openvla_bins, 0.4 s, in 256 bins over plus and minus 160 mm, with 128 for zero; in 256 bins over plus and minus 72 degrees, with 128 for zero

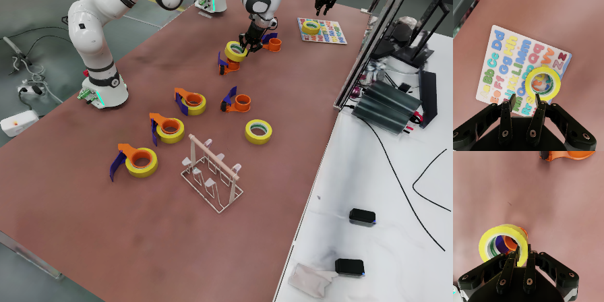R 100 -525 1362, -33 51 80, 91 39 13, 22. L 621 -901 1667, -7 59 80, -95 20 -22, 52. Camera 873, 6 -59 -80

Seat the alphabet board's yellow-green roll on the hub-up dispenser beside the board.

127 129 127 127 128 128 1 128 128 128 128 128 128 148
